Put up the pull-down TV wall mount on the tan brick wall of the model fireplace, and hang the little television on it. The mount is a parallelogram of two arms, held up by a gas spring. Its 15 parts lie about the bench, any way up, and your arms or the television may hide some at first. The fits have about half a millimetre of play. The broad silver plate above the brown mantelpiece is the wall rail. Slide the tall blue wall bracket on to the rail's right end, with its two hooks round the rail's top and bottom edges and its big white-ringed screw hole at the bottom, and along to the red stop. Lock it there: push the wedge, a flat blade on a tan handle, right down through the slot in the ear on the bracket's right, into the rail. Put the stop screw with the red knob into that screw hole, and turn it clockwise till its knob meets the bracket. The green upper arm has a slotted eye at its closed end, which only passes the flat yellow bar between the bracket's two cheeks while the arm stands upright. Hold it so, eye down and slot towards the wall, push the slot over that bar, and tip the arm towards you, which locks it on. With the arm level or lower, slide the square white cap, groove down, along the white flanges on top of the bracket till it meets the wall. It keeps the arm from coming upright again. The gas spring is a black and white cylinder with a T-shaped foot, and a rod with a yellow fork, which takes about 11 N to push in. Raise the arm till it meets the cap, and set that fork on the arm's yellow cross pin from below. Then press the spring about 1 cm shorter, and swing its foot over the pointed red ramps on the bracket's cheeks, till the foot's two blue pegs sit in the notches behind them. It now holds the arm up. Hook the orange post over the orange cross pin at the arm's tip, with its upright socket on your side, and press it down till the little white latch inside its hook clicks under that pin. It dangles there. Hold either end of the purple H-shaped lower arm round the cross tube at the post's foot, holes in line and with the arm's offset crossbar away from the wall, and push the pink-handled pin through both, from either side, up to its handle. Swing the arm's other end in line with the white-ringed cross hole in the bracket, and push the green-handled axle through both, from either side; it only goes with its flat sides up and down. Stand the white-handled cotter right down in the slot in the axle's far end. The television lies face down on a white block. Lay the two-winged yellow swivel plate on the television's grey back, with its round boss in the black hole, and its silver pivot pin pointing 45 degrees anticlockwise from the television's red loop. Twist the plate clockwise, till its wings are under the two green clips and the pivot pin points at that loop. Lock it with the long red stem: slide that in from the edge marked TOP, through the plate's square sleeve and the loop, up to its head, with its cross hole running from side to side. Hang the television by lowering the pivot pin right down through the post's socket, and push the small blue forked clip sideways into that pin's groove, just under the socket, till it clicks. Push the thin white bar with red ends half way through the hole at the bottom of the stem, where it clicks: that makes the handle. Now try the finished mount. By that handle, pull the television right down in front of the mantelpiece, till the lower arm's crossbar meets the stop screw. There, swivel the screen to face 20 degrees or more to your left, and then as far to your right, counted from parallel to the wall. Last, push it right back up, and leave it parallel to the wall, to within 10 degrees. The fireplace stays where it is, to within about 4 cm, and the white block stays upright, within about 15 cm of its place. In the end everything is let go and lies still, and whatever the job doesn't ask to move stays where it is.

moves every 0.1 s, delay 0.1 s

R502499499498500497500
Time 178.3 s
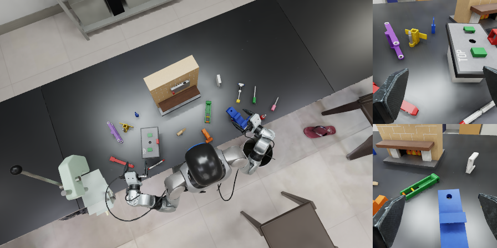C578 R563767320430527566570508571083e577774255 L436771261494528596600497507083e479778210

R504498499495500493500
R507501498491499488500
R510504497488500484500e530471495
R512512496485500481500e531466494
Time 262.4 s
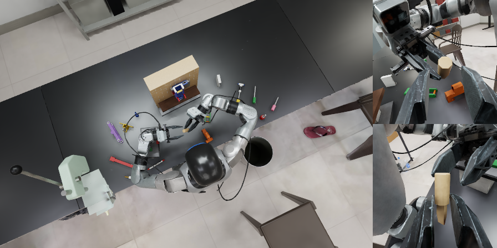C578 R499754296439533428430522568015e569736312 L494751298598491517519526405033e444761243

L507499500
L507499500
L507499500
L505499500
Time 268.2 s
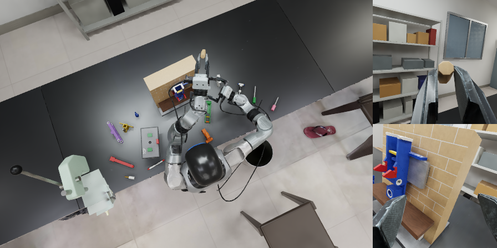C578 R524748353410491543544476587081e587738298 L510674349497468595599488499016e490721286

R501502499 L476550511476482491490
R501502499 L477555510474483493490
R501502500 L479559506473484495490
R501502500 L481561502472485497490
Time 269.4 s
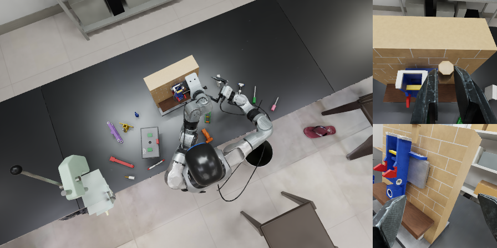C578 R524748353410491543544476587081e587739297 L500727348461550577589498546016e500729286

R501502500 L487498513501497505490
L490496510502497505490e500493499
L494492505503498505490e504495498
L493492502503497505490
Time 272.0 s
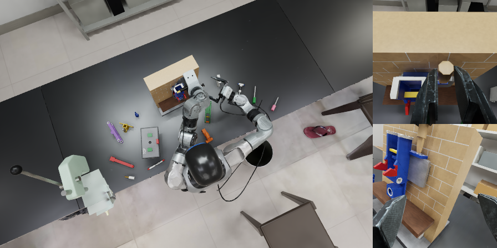C578 R524749353410492543544475587081e587738297 L497730352461554575589500546016e500727286

L495490500504498504490
L495490500504498505490
L495490499503498505490
L495490499503498505490
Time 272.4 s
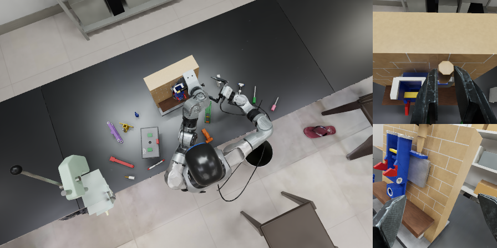C578 R524749353410492543544475587081e587738297 L497730352461553575589499547016e500727286

L496492499502498504490
L497494500502498503490
L498494500502499503490
L497491500503498503490
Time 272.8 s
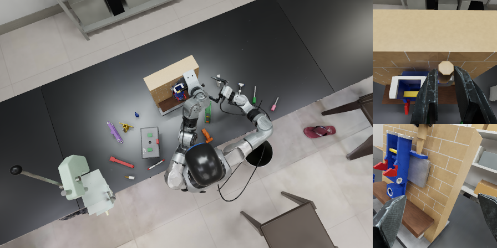C578 R524749353410492543544475587081e587738297 L497731352461554574589500546016e500727286

L496491499504498504490
L496491499504498504490
L496490500504498504490
L495488500503498506490
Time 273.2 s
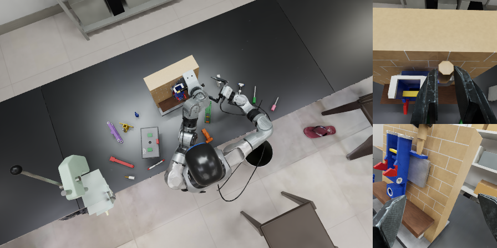C578 R524749353410492543544475587081e587738297 L497731352462554575589498546016e500727286

L494487500504498507490
L494487500504498506490
L494488499504498505490
L494489499504498505490
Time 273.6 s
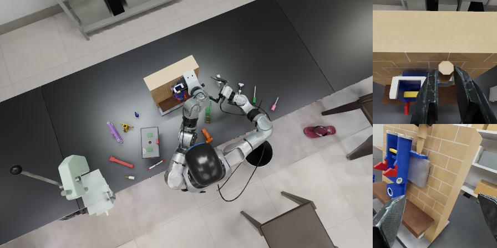C578 R524749353410492543544475587081e587738297 L497730352461554575589500546016e500727286

L495489499504497505490
L495490500504498505490
L496491500503498505490
L496490500503498505490
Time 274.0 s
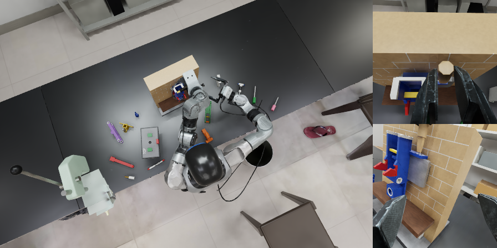C578 R524749353410492543544475587081e587738297 L497730352461553575589499546016e500727286

L495490499503498505490
L495490499504497505490
L495489500504497505490
L495490500504498504490
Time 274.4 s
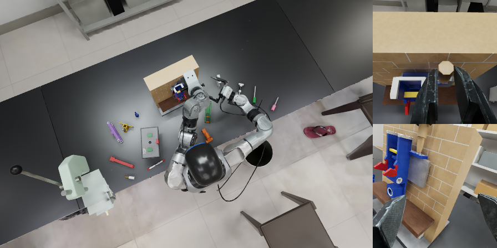C578 R524749353410492543544475587081e587738297 L498730352461553575589499546016e500727286

L494490500503498505490
L494489499504498505490
L495490499503498505490
L495490499504498505490
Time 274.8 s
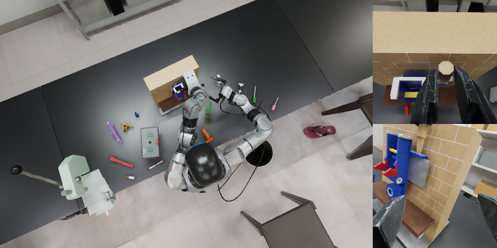C578 R524749353410492543544475587081e587738297 L497730352461553575589500546016e500727286

L496490500503498505490
L495490500504498505490
L496490500503498505490
L495489499504497504490
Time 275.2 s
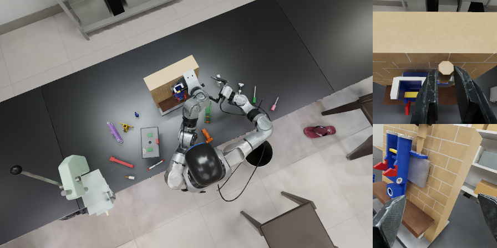C578 R524749353410492543544475587081e587738297 L497730352461554575589500546016e500727286

L495490499503497505490
L495490500504497504490
L495490500504498504490
L495489500504498505490
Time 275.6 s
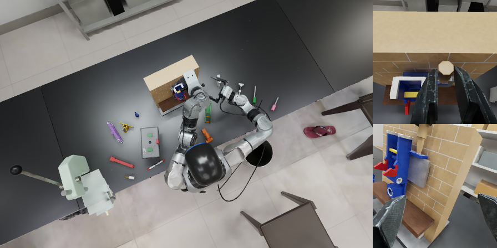C578 R524749353410492543544475587081e587738297 L497730352461554575589500547016e500727286

L495490499503498505490
L495491499503498505490
L495490499503498505490
L496490500504498505490
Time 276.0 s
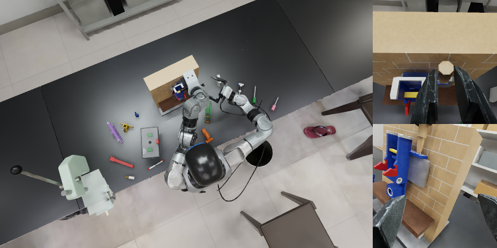C578 R524749353410492543544475587081e587738297 L497730352461553575589500546016e500727286

L496490500503498505490
L495490499503498505490
L495490499503498505490
L495490499504498504490
L495491500504498504490
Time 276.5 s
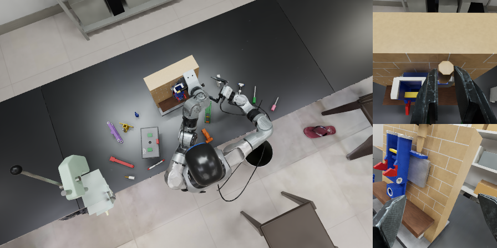C578 R524749353410492543544475587081e587738297 L497730352461553575589500546016e500727286

L495491500504498504490
L496490500503498505490
L496490499503498505490
L496491499503498505490
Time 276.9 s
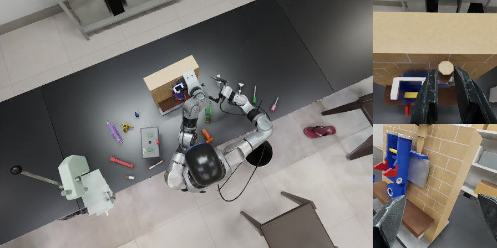C578 R524749353410492543544475587081e587738297 L497730352461553575589500546016e500727286

L495490500504497504490
L496490500503498504490
L496491500503498505490
L495491499503498505490
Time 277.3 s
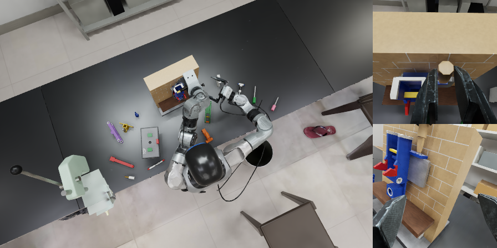C578 R524749353410492543544475587081e587738297 L497730352461554575589500547016e500727286

L495490499504498505490
L495490499504498505490
L495490500503498505490
L495490500503498505490
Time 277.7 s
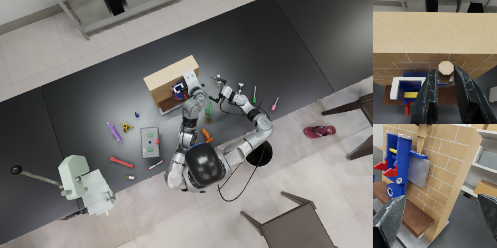C578 R524749353410492543544475587081e587738297 L497730352461553575589500546016e500727286

L496491500503498505490
L495489499504497504490
L495489499504497504490
L494488501505498505490
L494487502505498506490
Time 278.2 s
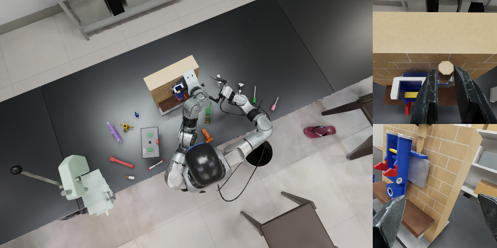C578 R524749353410492543544475587081e587738297 L497730352461553575589500546016e499727286

L493487502505497507490
L491488502505497507490
L492487502505497507490
L492486502505497506490
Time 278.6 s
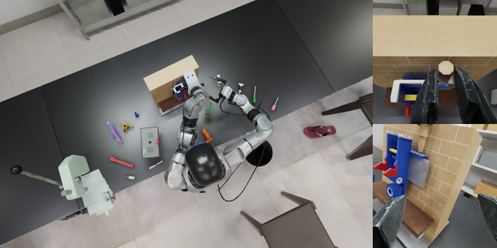C578 R524749353410492543544475587081e587738297 L497729352460552576589501546016e499727286

L492487501505497506490
L493488500505497506490
L494487500505497506490
L495489499504498505490
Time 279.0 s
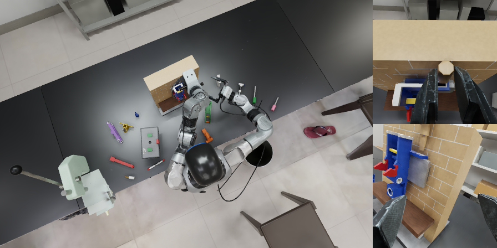C578 R524749353410492543544475587081e587738297 L496729353459550576588501547016e499726286

L495490499503498505490
L495489499504498505490
L496490500503498505490
L496489500504498505490
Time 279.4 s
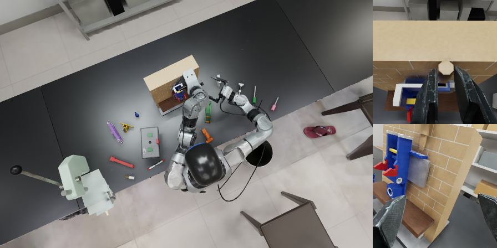C578 R524749353410492543544475587081e587738297 L496729353459550576588501547016e499727286

L496490499503498505490
L495489499504498505490
L495490499504498505490
L495490500504498504490
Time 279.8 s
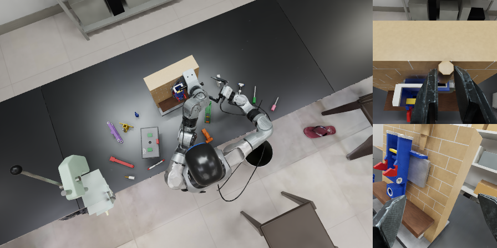C578 R524749353410492543544475587081e587738297 L496728353459550576588501547016e499726286

L496490500503498505490
L496490499503498505490
L495489499503498505490
L495489499504497504490
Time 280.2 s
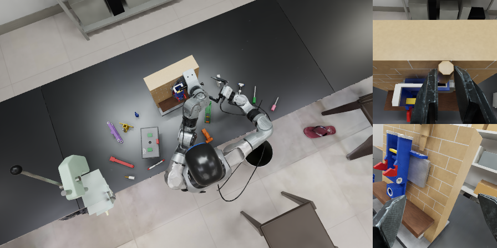C578 R524749353410492543544475587081e587738297 L496729353459550576588502547016e499726286

L496490500504498504490
L495489500504498504490
L495490500504498505490
L495490499503498505490
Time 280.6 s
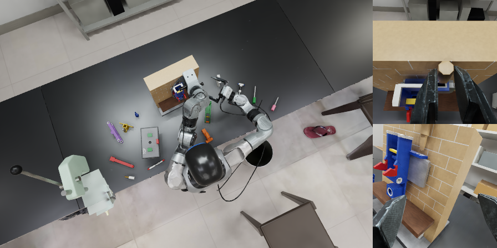C578 R524749353410492543544475587081e587738297 L496729353459550576588501547016e499727286

L495490499503498505490
L495490499503498505490
L495489499504498505490
L495489499504498505490
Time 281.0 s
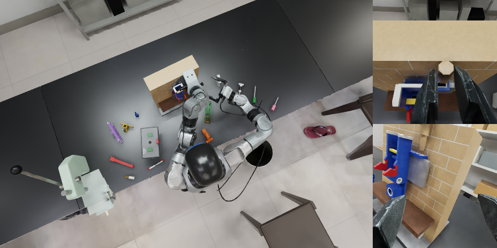C578 R524749353410492543544475587081e587738297 L496729353459550576588502547016e499727286

L495489500504498504490
L496490500503498505490
L496490499503498505490
L495489499504497505490
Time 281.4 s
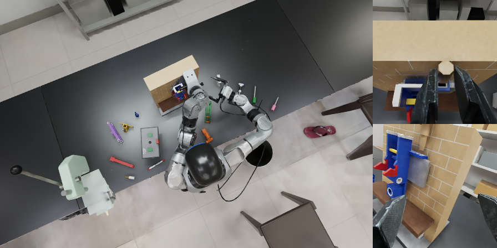C578 R524749353410492543544475587081e587738297 L496729353459550576588502547016e499727286

L495488499504497504490
L495489500504498504490
L496490500503498505490
L496491499503498504490
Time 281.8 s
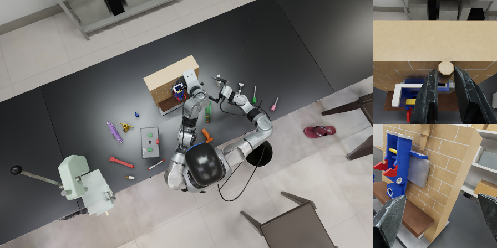C578 R524749353410492543544475587081e587738297 L496729353459550576588501547016e499727286

L496493499502498503490
L497493499503499503490
L497493499502499503490
L496491500503498504490
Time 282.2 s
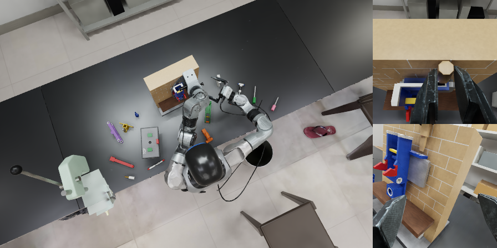C578 R524749353410492543544475587081e587738297 L496729353459551576589501547016e499727286

L497491500503498504490
L496490500503498504490
L494487499505498505490
L494485499505497506490
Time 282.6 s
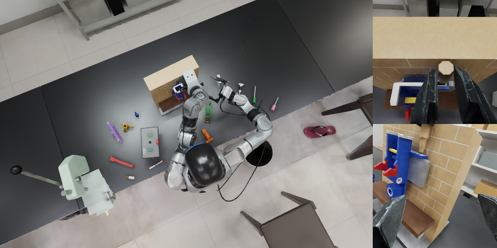C578 R524749353410492543544475587081e587738297 L496730353459551576588501547016e499727286

L494484499505497506490
L495487500504498506490
L494489500504498505490
L494489500504498505490
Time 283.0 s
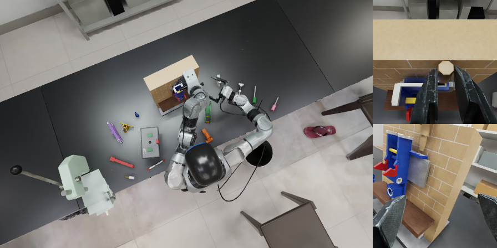C578 R524749353410492543544475587081e587738297 L496729353459550576588502547016e499726286

L494489499504497505490
L494490499504497505490
L494489499504497505490
L495489500504498505490
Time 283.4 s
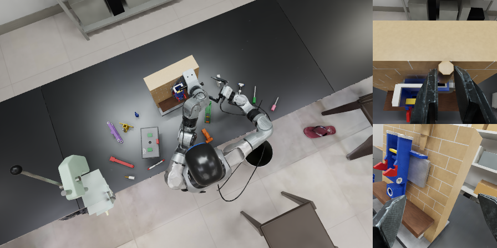C578 R524749353410492543544475587081e587738297 L496729353459550576588501547016e499727286

L496490499503498505490
L495490499503498505490
L495490499503498505490
L495489499504498505490
L495489500504498505490
L495489500504498505490
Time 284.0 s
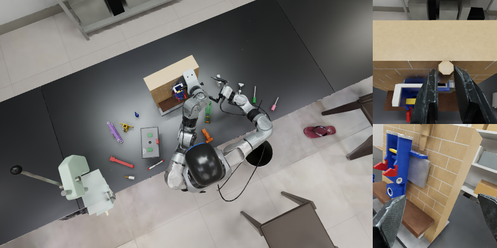C578 R524749353410492543544475587081e587738297 L496729353459550576588501547016e499727286

L496490499503498505490
L495489499503497505490
L495489499503497505490
L495489500504498504490
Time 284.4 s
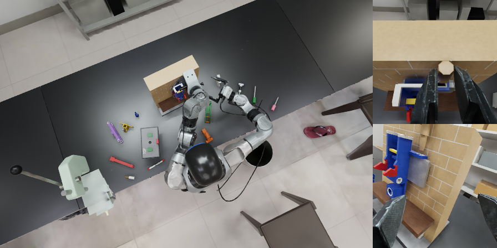C578 R524749353410492543544475587081e587738297 L496729353459550576588502547016e499727286

L494489500504498504490
L494489499504498504490
L495490499503498505490
L495490499504497504490
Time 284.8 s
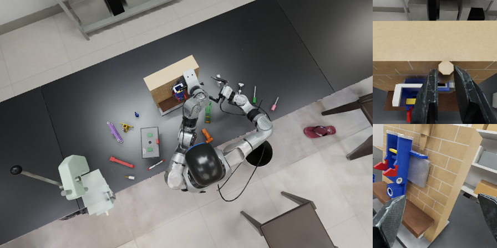C578 R524749353410492543544475587081e587738297 L496728353459550576588502547016e499726286

L495490500503498504490
L495490500504498504490
L495490499503498505490
L496489499504498505490
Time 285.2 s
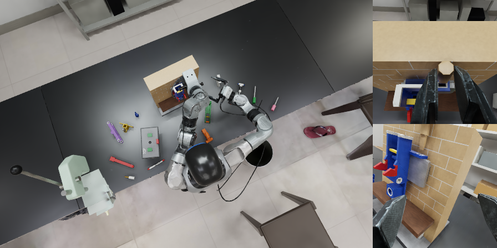C578 R524749353410492543544475587081e587738297 L496729353459550576588501547016e499726286

L496490499503498505490
L496489499504498505490
L496490500504498505490
L496489500504498505490
